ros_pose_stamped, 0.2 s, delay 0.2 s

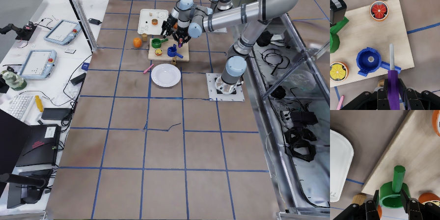R 460 -88 75, 48 26 -84, -47 88 0, 41. L 332 105 155, -1 -7 -100, -97 25 -1, 19. Camera 462 1122 1000, -2 -48 -88, -100 -1 3
right_pose: {position: {x: 0.4600, y: -0.0881, z: 0.0752}, orientation: {x: -0.233, y: 0.930, z: 0.068, w: 0.277}}
right_gripper: {position: 0.0408}
left_pose: {position: {x: 0.3318, y: 0.1045, z: 0.1550}, orientation: {x: 0.612, y: -0.790, z: 0.023, w: 0.025}}
left_gripper: {position: 0.0187}

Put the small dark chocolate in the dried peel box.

right_pose: {position: {x: 0.5268, y: -0.2029, z: 0.0785}, orientation: {x: -0.247, y: 0.955, z: 0.041, w: 0.159}}
right_gripper: {position: 0.0402}
left_pose: {position: {x: 0.2362, y: -0.0141, z: 0.0865}, orientation: {x: 0.604, y: -0.778, z: 0.105, w: 0.136}}
left_gripper: {position: 0.0005}
